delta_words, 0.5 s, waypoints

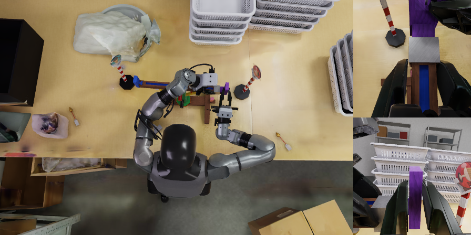R 201 1061 346, 8 -27 96, 99 -7 -10, 14. L 153 1100 363, 74 66 -8, -11 0 -99, 30. Camera 1340, 0 98 22, 100 0 0

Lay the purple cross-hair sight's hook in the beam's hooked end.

R right 0 tipaway 0 close 14 L right 10 up 2 near 1 tipleft 1 close 3
